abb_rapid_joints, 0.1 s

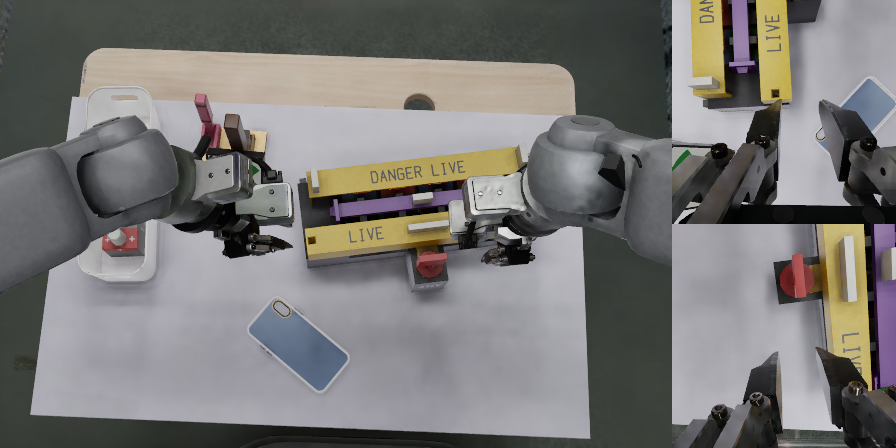R joints -109 -52 65 116 60 -31 -40, 367 -137 181, -3 13 -99, 99 16 -1, 26. L joints 102 42 -59 -120 -74 18 32, 365 115 221, 4 -47 -88, -100 -9 0, 25. Camera 108 43 1230, 26 1 -97, 4 -100 0
T_ROB_R: MoveAbsJ [-108.5,-51.9,64.9,115.5,59.8,-31.2,-40.5], vmax, fine, tool0;
T_ROB_R: g_MoveTo 26.5;
T_ROB_L: MoveAbsJ [101.8,42.3,-58.6,-119.5,-74.1,18.5,32.4], vmax, fine, tool0;
T_ROB_L: g_MoveTo 25.4;

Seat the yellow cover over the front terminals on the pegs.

T_ROB_R: MoveAbsJ [-103.6,-50.4,61.5,115.9,59.3,-28.8,-43.3], vmax, fine, tool0;
T_ROB_R: g_MoveTo 26.4;
T_ROB_L: g_MoveTo 25.9;
